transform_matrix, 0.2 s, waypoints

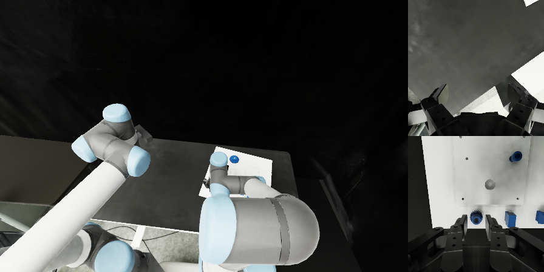R 360 -108 50, 0 0 -100, -27 -96 0, 27. L 335 247 307, 3 0 -100, -68 -74 -2, 85. Camera -127 -43 964, 70 1 -71, 3 -100 3
right matrix: 0.964 -0.267 0.000 0.360 -0.267 -0.964 -0.001 -0.108 0.001 0.000 -1.000 0.050; gripper: 0.027
left matrix: 0.736 -0.676 0.026 0.335 -0.676 -0.737 0.003 0.247 0.017 -0.020 -1.000 0.307; gripper: 0.085

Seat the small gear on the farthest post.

right matrix: 0.964 -0.267 -0.001 0.359 -0.267 -0.964 0.000 -0.108 -0.001 0.001 -1.000 0.039
left matrix: 0.736 -0.676 0.026 0.335 -0.676 -0.736 0.003 0.247 0.017 -0.020 -1.000 0.307
